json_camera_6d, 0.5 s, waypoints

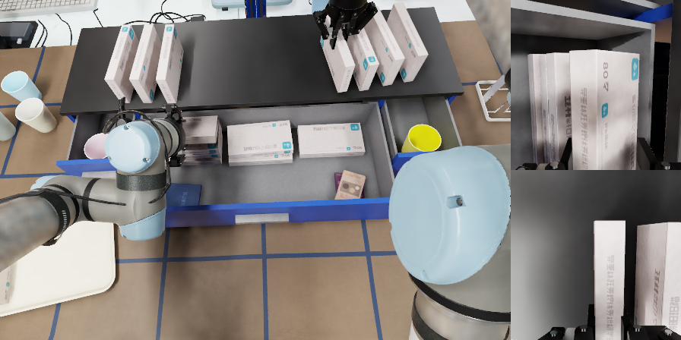R 190 -293 753, 5 42 91, 98 -18 3, 21. L -180 -90 807, 2 -18 98, -5 -98 -18, 55. Camera 808, -5 -41 -91
{"right": {"position": [0.190, -0.293, 0.753], "rotation": [-0.172, -0.892, 0.418, 0.984, -0.178, 0.026], "gripper": 0.021}, "left": {"position": [-0.180, -0.090, 0.807], "rotation": [-0.998, 0.045, 0.034, -0.050, -0.982, -0.181], "gripper": 0.055}}

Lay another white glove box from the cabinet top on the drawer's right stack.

{"right": {"position": [0.188, -0.306, 0.716], "rotation": [-0.185, -0.891, 0.414, 0.981, -0.191, 0.029], "gripper": 0.010}, "left": {"position": [-0.183, -0.062, 0.768], "rotation": [-0.999, 0.042, 0.035, -0.048, -0.983, -0.177], "gripper": 0.055}}
